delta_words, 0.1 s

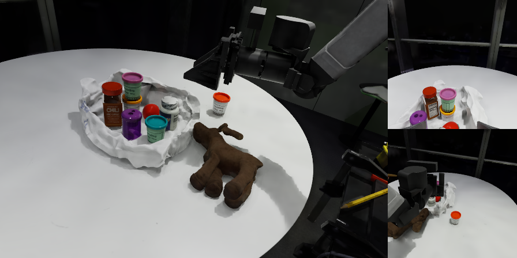R 28 199 523, -96 2 27, 27 -1 96, 74. Camera 360, 8 56 82, 99 -14 0

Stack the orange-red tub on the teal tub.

R right 40 down 13 away 14 tipnear 4 cw 3 tipright 9 close 1
